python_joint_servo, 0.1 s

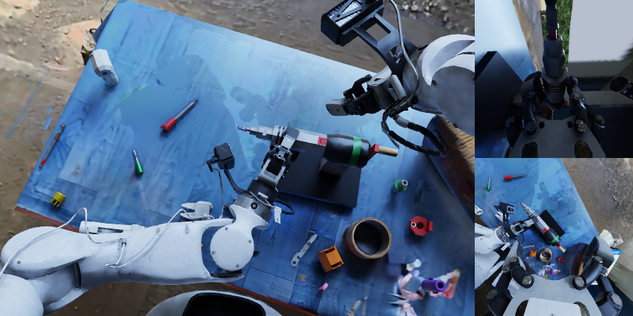R joints 42 -51 -18 -85 17 -3 68, 535 -148 360, 41 28 -87, 72 -69 11, 119. L joints 38 -78 -4 -85 -44 -11 57, 516 -72 150, 95 -30 0, 0 0 100, 45. Camera 232 -15 857, 30 5 -95, 17 -98 0
right.servo_j([0.727, -0.886, -0.315, -1.488, 0.302, -0.049, 1.195])
right.gripper.move(0.119)
left.servo_j([0.670, -1.358, -0.071, -1.489, -0.767, -0.194, 0.996])
left.gripper.move(0.045)

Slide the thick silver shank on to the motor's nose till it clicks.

right.gripper.move(0.120)
left.servo_j([0.671, -1.361, -0.072, -1.486, -0.766, -0.193, 0.997])
left.gripper.move(0.059)
